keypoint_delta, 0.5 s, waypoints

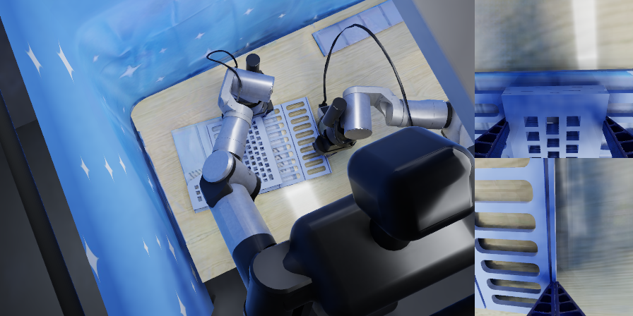R 275 1344 269, -10 99 -12, 95 13 28, 3. L 33 1347 379, 1 100 0, 96 -1 28, 86. Camera 1373, 0 98 19, 100 0 0

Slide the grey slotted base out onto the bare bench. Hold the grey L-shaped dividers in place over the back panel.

R541497509504500500495499498 L500500500460501488539500512
